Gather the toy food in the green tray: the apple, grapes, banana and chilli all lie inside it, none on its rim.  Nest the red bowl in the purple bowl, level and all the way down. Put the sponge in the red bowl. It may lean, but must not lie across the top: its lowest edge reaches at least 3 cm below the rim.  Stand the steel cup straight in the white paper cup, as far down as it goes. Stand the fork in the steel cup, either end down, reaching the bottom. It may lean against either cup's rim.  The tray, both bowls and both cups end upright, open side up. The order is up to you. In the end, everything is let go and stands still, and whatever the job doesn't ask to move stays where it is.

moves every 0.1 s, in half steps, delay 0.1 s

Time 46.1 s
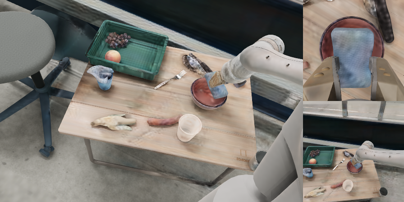C556 R587682401488595530407500464055e625567303

R494514511
R493512510
R493510510
R494510508
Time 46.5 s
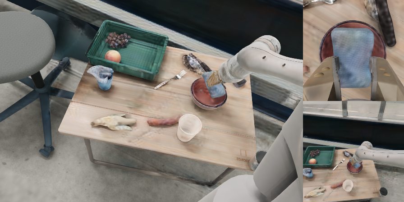C556 R586684403488594531407500464055e625568305

R496510510
R497510508
R497506506
R499504501
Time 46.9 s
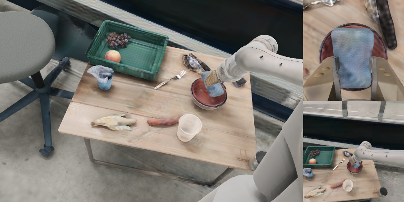C556 R585685404488594531407500464055e625569308

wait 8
R500522500
R499542501
R499556499
R497556497501500501490
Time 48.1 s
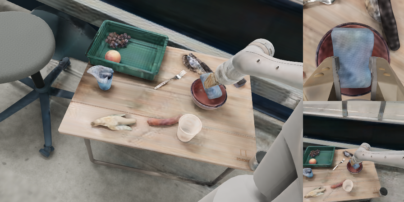C556 R585690405488594531407500464055e625572310

R497554497
R500552497
R499536499
R499522499
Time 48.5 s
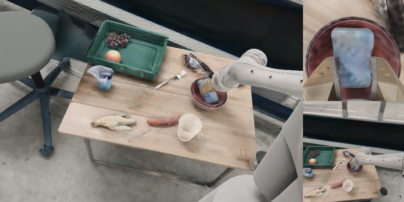C556 R585700405488594532407500464055e626576314

R500508500500500500518
R500502500500500500518
R500500500500500500515
hold
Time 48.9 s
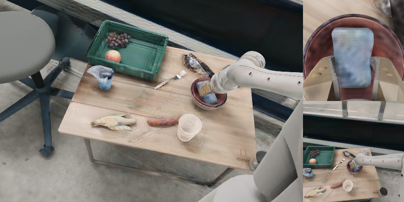C556 R585702405488594532407500464070e627577315

hold
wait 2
R501482496
R501466493
R504448493
